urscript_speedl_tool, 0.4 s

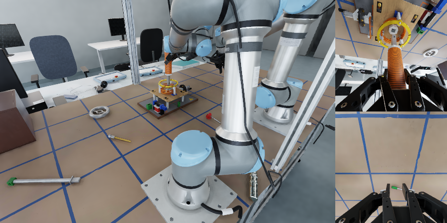R 410 422 1193, 26 94 22, -64 0 76, 34. L 2 289 1024, -57 71 40, -57 0 -82, 45. Camera 579, -1 54 84, 100 1 0

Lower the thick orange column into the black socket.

speedl(in_tool([0.000, 0.000, 0.000, 0.00, 0.00, 0.00]), a=5) # right
rq_move(157) # right
speedl(in_tool([0.000, -0.001, 0.000, 0.00, 0.00, 0.00]), a=5) # left
rq_move(240) # left
